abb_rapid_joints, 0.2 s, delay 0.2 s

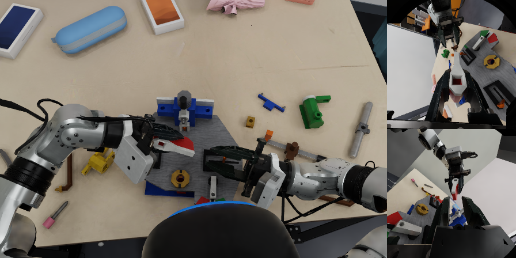R joints -65 -73 96 -3 3 -56 -33, 245 -38 181, 31 93 18, 57 -33 76, 24. L joints -69 60 -53 12 -20 -45 -56, 282 27 187, 1 -86 -52, -38 47 -79, 19. Camera 37 23 696, 46 -5 -89, -11 -99 0
T_ROB_R: MoveAbsJ [-65.2,-73.4,96.3,-3.2,3.4,-55.5,-33.2], vmax, fine, tool0;
T_ROB_R: g_MoveTo 23.6;
T_ROB_L: MoveAbsJ [-69.1,60.1,-53.0,11.7,-19.8,-44.6,-56.5], vmax, fine, tool0;
T_ROB_L: g_MoveTo 18.9;

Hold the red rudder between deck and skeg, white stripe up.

T_ROB_R: MoveAbsJ [-64.2,-73.2,95.9,-3.0,1.8,-55.7,-34.9], vmax, fine, tool0;
T_ROB_R: g_MoveTo 22.5;
T_ROB_L: MoveAbsJ [-65.6,56.5,-54.6,16.2,-34.2,-45.1,-61.5], vmax, fine, tool0;
T_ROB_L: g_MoveTo 0.0;
